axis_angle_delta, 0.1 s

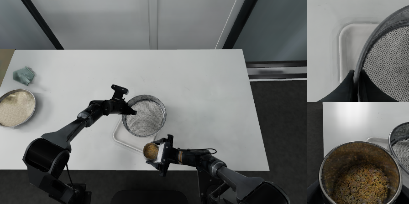R 158 -28 112, 19 85 -48, 97 -23 -1, 75. L 382 94 73, 37 -32 -87, -41 -90 15, 6. Camera 22 -47 926, 41 2 -91, 1 -100 -1

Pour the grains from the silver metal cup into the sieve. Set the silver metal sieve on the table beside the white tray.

right gripper: 3.3
left position: 0.6 -3.1 0.2; rotation: 0.01 -0.04 -1.00 3.3; gripper: 0.0
